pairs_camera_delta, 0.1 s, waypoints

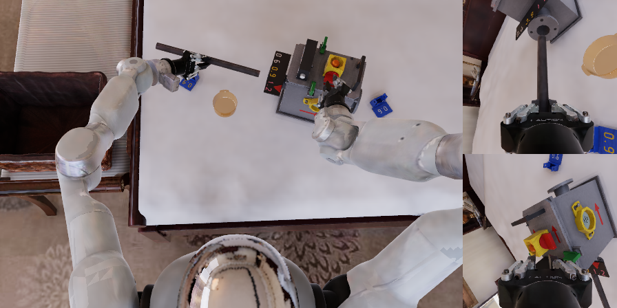R 275 -205 1105, 13 -61 78, -57 60 56, 24. L -70 -310 1338, 68 -30 67, -20 80 57, 16. Camera 1278, 1 -31 -95

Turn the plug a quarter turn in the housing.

R: position x=+0 y=+12 z=+11 rotation rx=+4.3 ry=+5.9 rz=-6.1 grip=-1 | L: position x=+0 y=+0 z=+0 rotation rx=-0.6 ry=-0.3 rz=-0.6 grip=-16
